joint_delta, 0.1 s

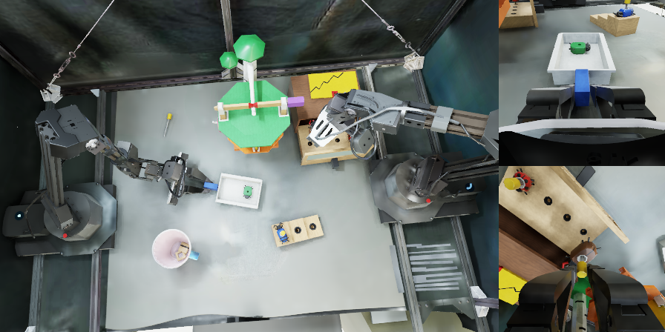R joints -31 -17 37 -3 57 -164, 166 -213 143, 15 15 -98, -71 70 0, 11. L joints 34 30 59 50 -71 -1, 63 101 15, -27 -91 -32, -96 28 1, 16. Camera -184 -12 1019, 28 -1 -96, -9 -100 -1

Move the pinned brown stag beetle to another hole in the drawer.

R500508507497491502489 L500500500500500500484
